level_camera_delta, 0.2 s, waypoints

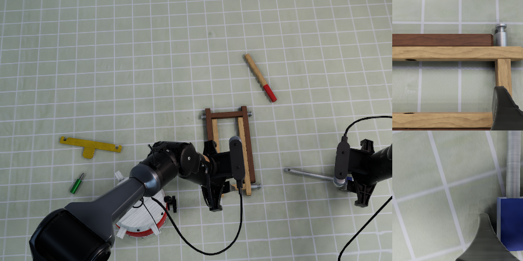R 334 1061 306, -25 97 5, 21 0 98, 36. L 70 1021 289, 50 87 4, 7 0 -100, 22. Camera 1074, 0 93 37, 100 0 0

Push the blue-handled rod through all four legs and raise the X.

R499500500500500500499 L500500500500500500501
